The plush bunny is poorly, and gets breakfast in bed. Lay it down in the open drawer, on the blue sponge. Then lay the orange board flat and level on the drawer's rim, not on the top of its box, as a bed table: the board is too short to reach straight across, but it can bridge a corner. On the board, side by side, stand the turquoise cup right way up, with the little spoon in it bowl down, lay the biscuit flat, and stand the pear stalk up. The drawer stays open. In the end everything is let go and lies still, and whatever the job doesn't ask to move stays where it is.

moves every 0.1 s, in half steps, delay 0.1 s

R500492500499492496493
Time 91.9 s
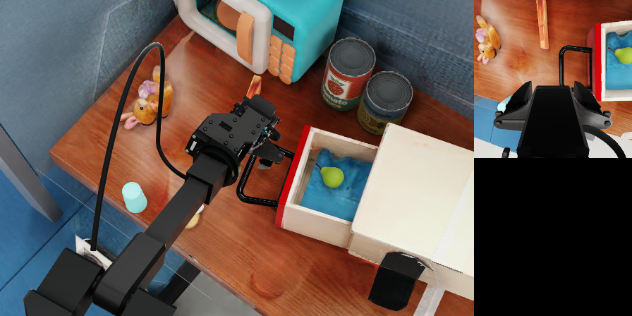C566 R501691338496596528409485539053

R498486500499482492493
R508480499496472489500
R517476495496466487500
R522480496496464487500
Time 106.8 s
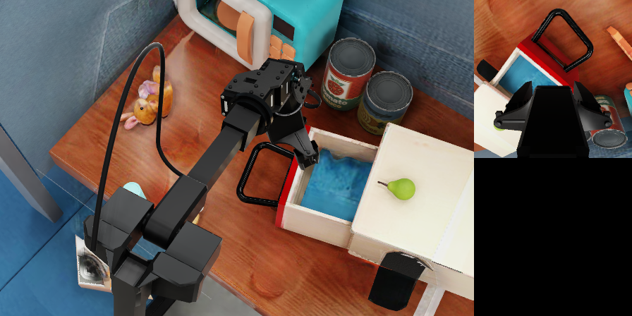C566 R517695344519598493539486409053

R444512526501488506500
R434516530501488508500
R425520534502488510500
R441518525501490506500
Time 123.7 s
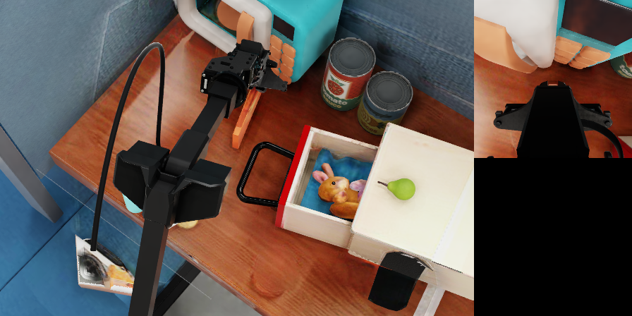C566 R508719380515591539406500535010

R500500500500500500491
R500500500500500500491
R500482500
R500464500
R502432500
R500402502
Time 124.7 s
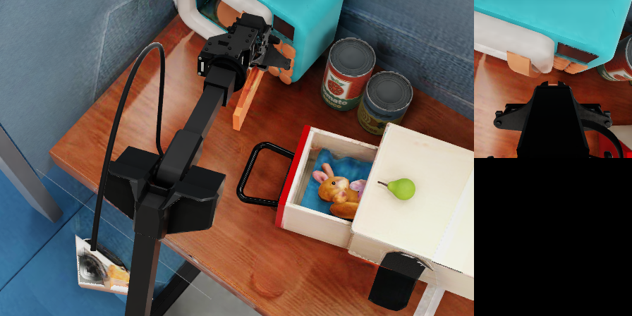C566 R509705381516590541406500535009

hold
R499500492503506506492
R498498488508510509492
R494496477513518514492
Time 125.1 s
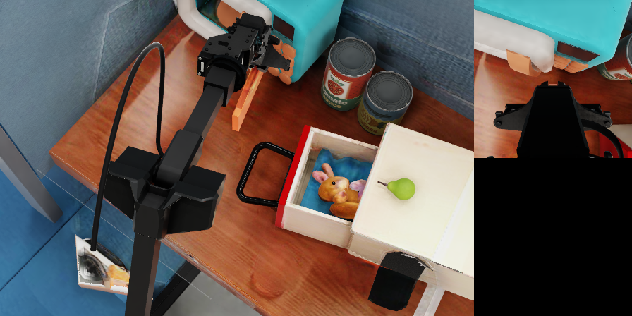C566 R508705380514590541407498536009

R493490471520526519492
R496488466522530518492
R500486467521532516492
R500488467521530516492
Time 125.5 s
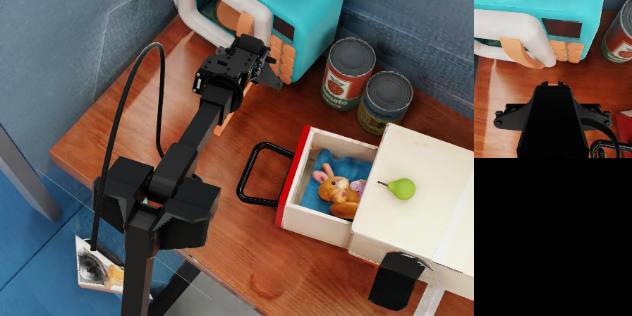C566 R506704375512585551417480552009

R500486467521530516492
R502488465519532515492
R502488467521532514492
R500488467521530514492
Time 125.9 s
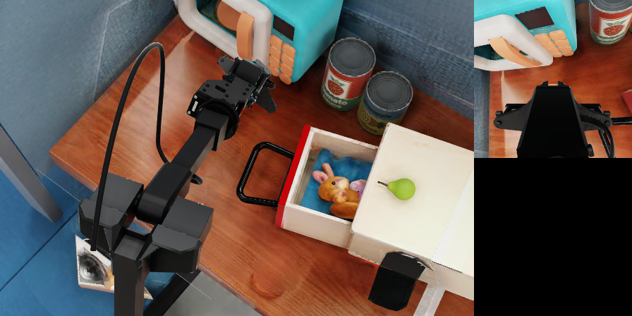C566 R505702370515578561433463564009

R502488467521530513492
R504488467521532513492
R504490467521532513492
R504490467521532513492
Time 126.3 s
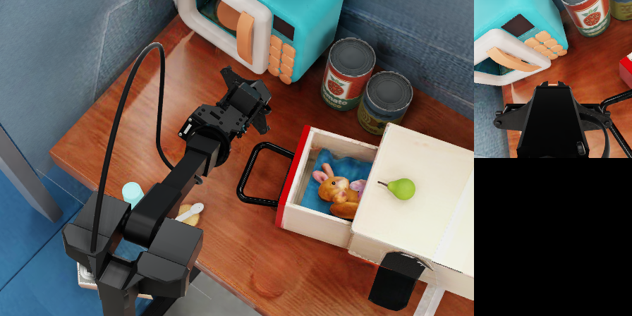C566 R505700365523570568451448570009

R502490465520532511492
R504490465522532510492
R502490465522530510492
R504490465522528508492
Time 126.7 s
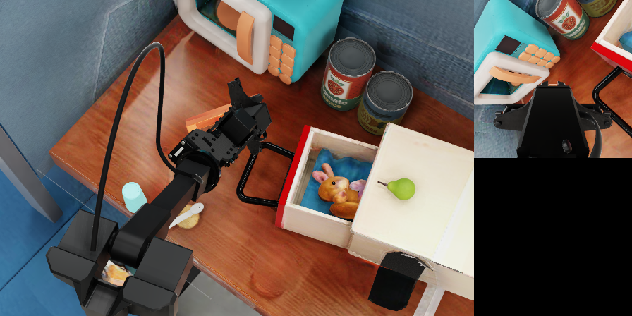C566 R507698358535561571475433570009

R502490467521530506492
R502490465521530506492
R500490465521528506492
R502490465521530506492
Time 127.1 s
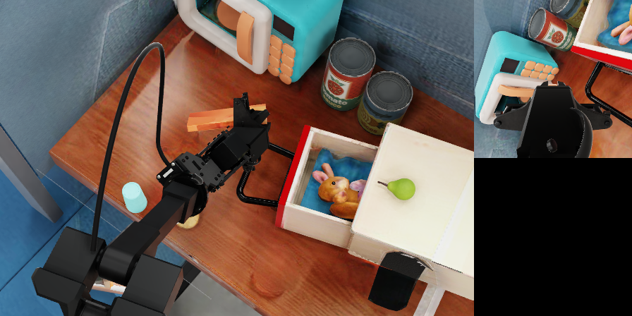C566 R508695352548551571492422562009

R503492463521530506492
R503492463523530504492
R503492463523530504492
R503492463523530502492
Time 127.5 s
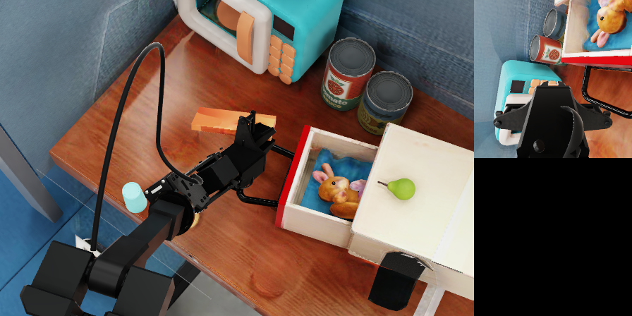C566 R510693345563541566507412548009

R503492463522530500492
R503494463520528500492
R503494463520528498492
R507494460522530496492
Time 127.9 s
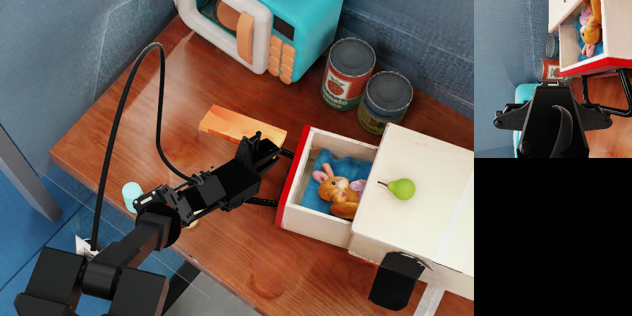C566 R512691339575532558514406532009

R507494460521530494492
R509496458519530492492
R509500460517530493492
R509500460515530491492
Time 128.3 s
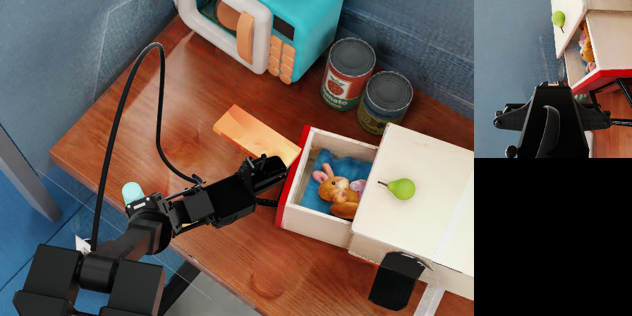C566 R515688331590517541514401510009

R509498462514530487492
R515500450512532486492
R523502439506534487492
R536512439500538490492
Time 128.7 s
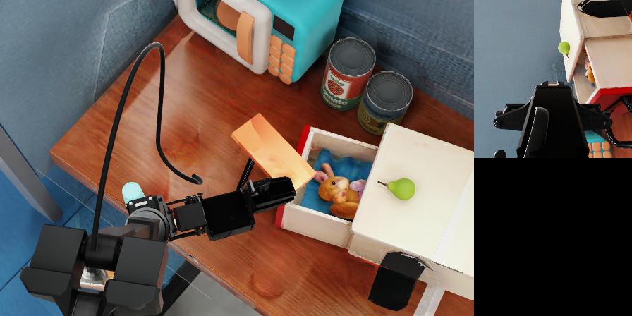C566 R518687323597506524507400498009

R545520445497538492492
R534518463495526497492
R522524486497516496492
R516530499499512496492
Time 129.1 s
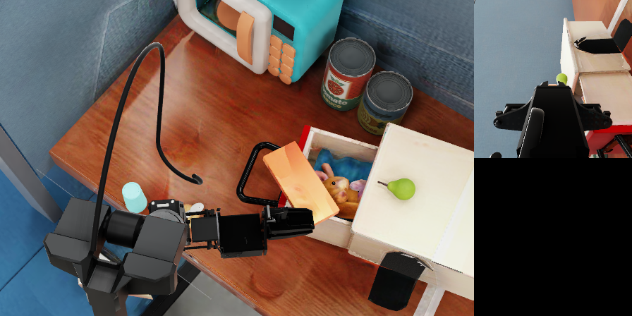C566 R524690315600501505501400499009

R514534499496510499492
R512528498498508498492
R510520498499508496492
R508516499499506496492
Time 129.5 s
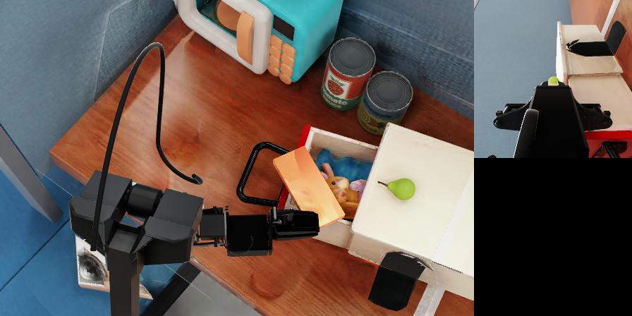C566 R526696316600501500501400501009

R508514497500506498492
R508512497
R506506497
R503508495
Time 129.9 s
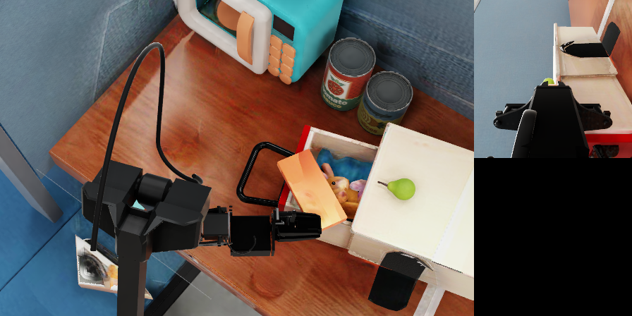C566 R527699316600500499500400501009

R502510498
R502508498500502498516
R502502498500502498516
R502498498502502498512
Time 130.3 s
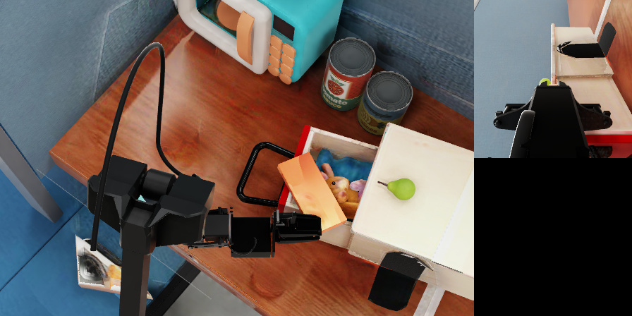C566 R527700316600500498500400501017

R501498496
R501500496
hold
hold
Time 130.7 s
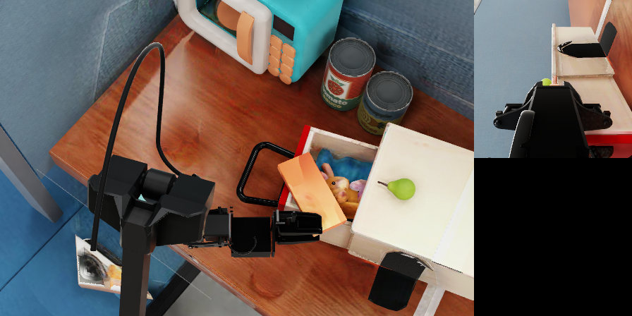C566 R527700316600499498499400501024

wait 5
R486500490
R472498481
R457492477487494498500
R443488476477490496500
